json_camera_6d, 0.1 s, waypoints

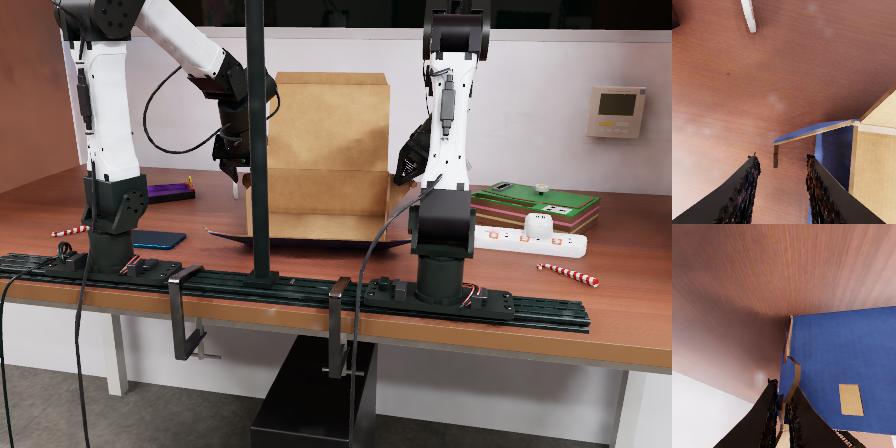R 133 -93 1196, -50 71 49, -34 36 -87, 4. L -187 -96 1190, -1 64 76, 100 0 1, 29. Camera 367, 1 -95 -31
{"right": {"position": [0.133, -0.093, 1.196], "rotation": [0.798, 0.599, -0.062, -0.340, 0.363, -0.868], "gripper": 0.004}, "left": {"position": [-0.187, -0.096, 1.190], "rotation": [-0.007, -0.765, 0.644, 1.000, 0.001, 0.012], "gripper": 0.029}}

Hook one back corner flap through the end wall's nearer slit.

{"right": {"position": [0.136, -0.092, 1.198], "rotation": [0.796, 0.599, -0.085, -0.363, 0.361, -0.859], "gripper": 0.000}, "left": {"position": [-0.189, -0.093, 1.192], "rotation": [-0.008, -0.755, 0.656, 1.000, 0.008, 0.020], "gripper": 0.030}}
